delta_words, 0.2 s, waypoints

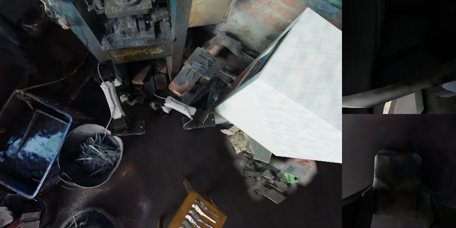R -62 1298 260, -51 84 17, 38 5 92, 62. L -226 1126 383, 43 90 -2, -54 27 80, 39. Camera 1323, 4 98 18, 100 -4 0

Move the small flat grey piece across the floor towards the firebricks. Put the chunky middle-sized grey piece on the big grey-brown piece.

R left 2 up 5 away 1 tipaway 0 open 25 L left 3 up 2 tipaway 1 cw 1 tipleft 1 open 1
